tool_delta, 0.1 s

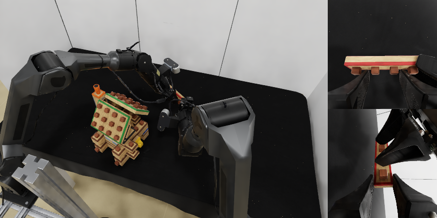R 72 623 532, -1 27 96, 15 -95 27, 31. L 27 627 577, 48 87 10, 51 -19 -84, 52. Camera 736, 0 77 63, 100 0 0

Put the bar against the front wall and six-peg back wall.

R500500500500500500469 L500500500500500500496
